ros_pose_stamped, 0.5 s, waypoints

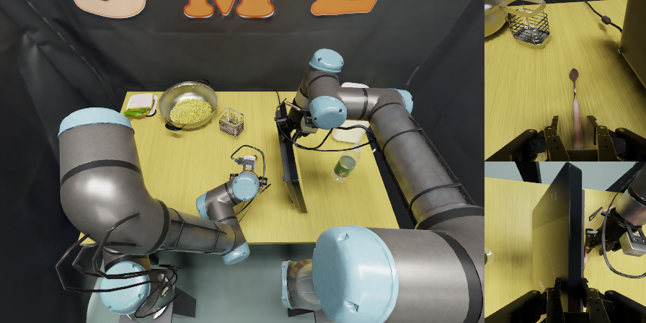R 448 -158 260, 0 15 -99, -3 99 15, 30. L 415 -28 54, 56 -7 -82, -14 -99 0, 45. Camera -91 11 956, 54 -1 -84, -1 -100 1
right_pose: {position: {x: 0.4483, y: -0.1585, z: 0.2603}, orientation: {x: -0.014, y: 0.997, z: 0.074, w: 0.003}}
right_gripper: {position: 0.0304}
left_pose: {position: {x: 0.4149, y: -0.0279, z: 0.0537}, orientation: {x: 0.953, y: -0.066, z: 0.296, w: 0.018}}
left_gripper: {position: 0.0451}

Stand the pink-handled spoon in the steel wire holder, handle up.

right_pose: {position: {x: 0.4484, y: -0.1585, z: 0.2603}, orientation: {x: -0.014, y: 0.997, z: 0.074, w: 0.003}}
right_gripper: {position: 0.0001}
left_pose: {position: {x: 0.4159, y: -0.0316, z: 0.0515}, orientation: {x: 0.951, y: -0.063, z: 0.301, w: 0.020}}
left_gripper: {position: 0.0442}
